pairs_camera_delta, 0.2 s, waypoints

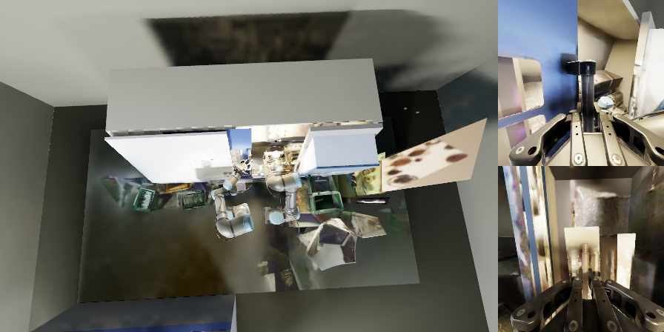R 257 -53 2147, -1 17 99, -4 -99 17, 14. L 10 -51 1704, 61 -69 39, 79 52 -31, 28. Camera 2226, 0 -16 -99

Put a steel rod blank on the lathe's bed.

R: rotation rx=-0.1 ry=-0.1 rz=+0.0 grip=+22 | L: position x=+0 y=+0 z=+0 rotation rx=+0.0 ry=-0.1 rz=-0.5 grip=-1
